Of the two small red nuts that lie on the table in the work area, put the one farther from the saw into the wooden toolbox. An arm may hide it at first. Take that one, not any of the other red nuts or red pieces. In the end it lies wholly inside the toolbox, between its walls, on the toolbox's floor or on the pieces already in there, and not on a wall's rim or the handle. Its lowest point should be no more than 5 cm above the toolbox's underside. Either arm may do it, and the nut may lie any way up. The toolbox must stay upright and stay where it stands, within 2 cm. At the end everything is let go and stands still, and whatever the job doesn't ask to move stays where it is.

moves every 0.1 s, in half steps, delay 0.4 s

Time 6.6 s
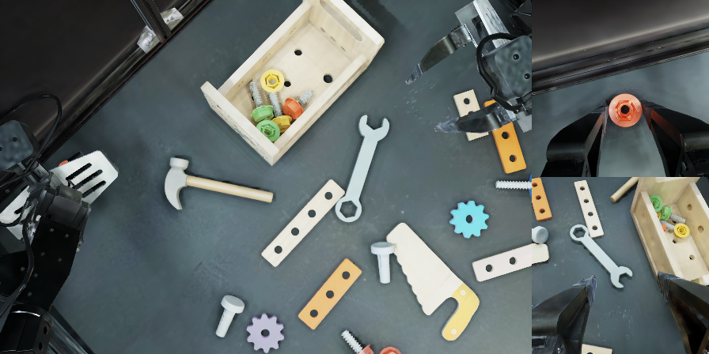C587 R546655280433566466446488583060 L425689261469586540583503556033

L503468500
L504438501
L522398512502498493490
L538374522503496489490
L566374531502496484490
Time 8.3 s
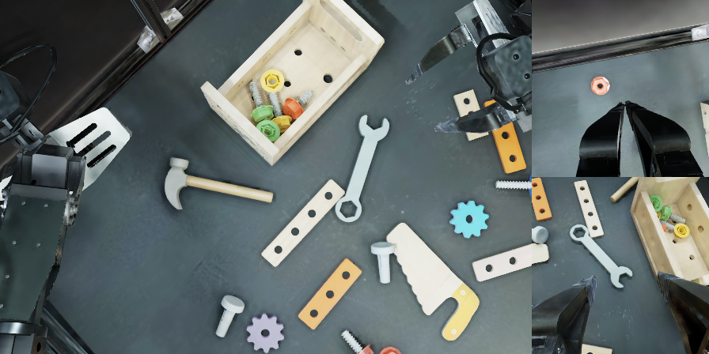C587 R546655280433566466446488583060 L440661267478592534579496561000

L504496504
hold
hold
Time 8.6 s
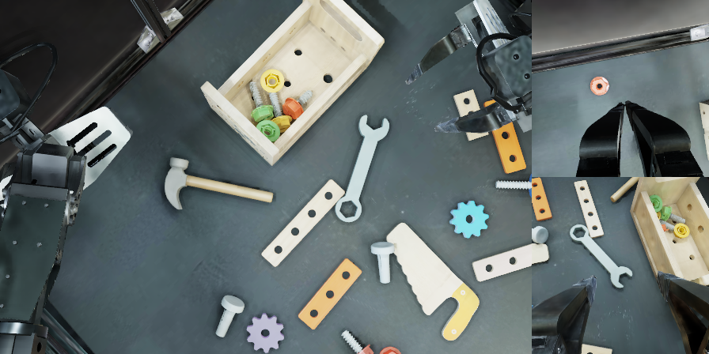C587 R546655280433566466446488583060 L441661267479592534579496561000

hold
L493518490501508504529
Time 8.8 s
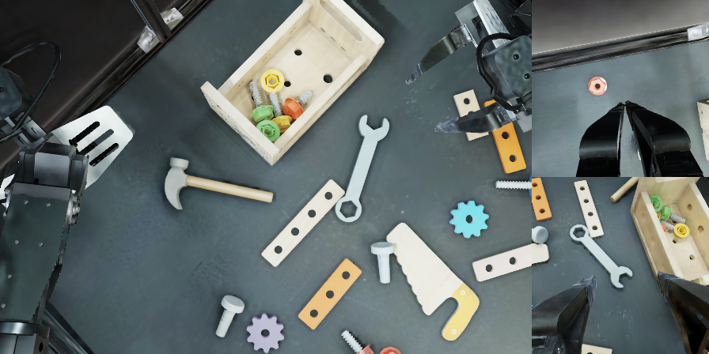C587 R546655280433566466446488583060 L441660268479591534580496560000

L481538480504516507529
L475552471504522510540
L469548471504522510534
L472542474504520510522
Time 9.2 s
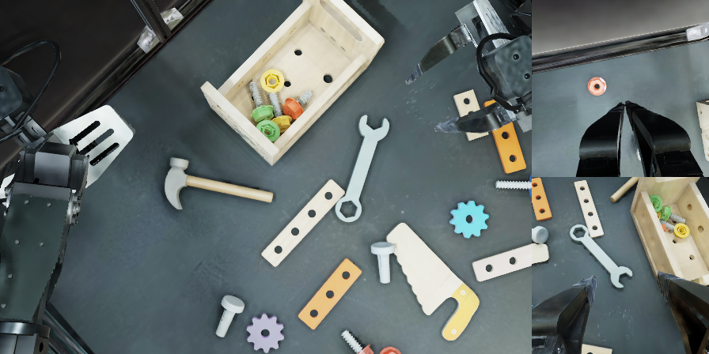C587 R546655280433566466446488583060 L441661268479591535580496560008

L481526480503512506507
L483520483503510506500
